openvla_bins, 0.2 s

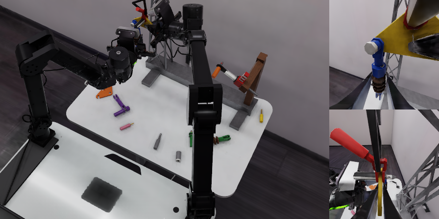R -54 -281 1269, -81 -26 52, 53 -69 49, 6. L -99 -259 1343, 24 -79 57, 97 17 -18, 31. Camera 1233, 0 -57 -82

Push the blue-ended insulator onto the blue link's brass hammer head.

128 128 128 128 128 128 0 127 128 128 130 145 153 0
